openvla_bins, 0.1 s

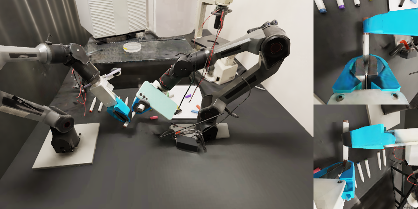R -89 25 796, -60 51 61, -73 -66 -17, 9. L -117 59 740, 54 69 48, 81 -27 -51, 10. Camera 569, -1 -78 -62

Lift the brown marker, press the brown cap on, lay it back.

128 128 128 128 129 127 0 128 128 128 128 128 128 0
